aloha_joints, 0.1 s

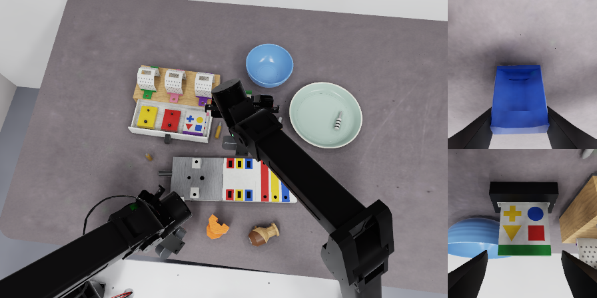R joints 38 128 106 -28 25 -154, 502 -8 93, 71 3 -71, -4 100 0, 68. L joints -46 83 48 -62 -28 73, 194 224 53, 25 42 -88, -87 50 -1, 44. Camera 144 5 763, 31 3 -95, 9 -100 0
[-0.798, 1.452, 0.834, -1.087, -0.486, 1.270, 0.47, 0.663, 2.235, 1.847, -0.484, 0.439, -2.690, 0.73]

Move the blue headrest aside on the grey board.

[-0.794, 1.452, 0.824, -1.077, -0.493, 1.272, 0.00, 0.663, 2.235, 1.847, -0.484, 0.439, -2.690, 0.74]
